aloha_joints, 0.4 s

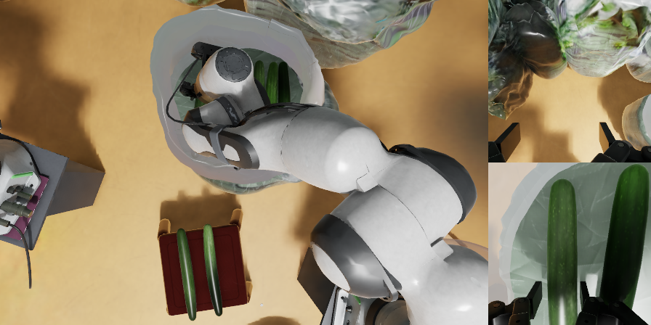R joints 49 55 9 -98 8 161 35, 347 111 411, -5 21 -98, 19 -96 -22, 47. L joints 6 -62 5 -162 2 127 7, 350 536 888, 46 2 -89, 2 -100 -2, 88. Camera 169 -14 1431, 5 -4 -100, 35 -94 6
[0.101, -1.089, 0.086, -2.825, 0.036, 2.211, 0.124, 1.00, 0.863, 0.960, 0.152, -1.715, 0.136, 2.804, 0.603, 0.54]

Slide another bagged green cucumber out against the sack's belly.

[0.101, -1.089, 0.086, -2.825, 0.036, 2.211, 0.124, 1.00, 0.874, 0.966, 0.137, -1.705, 0.129, 2.804, 0.608, 0.54]
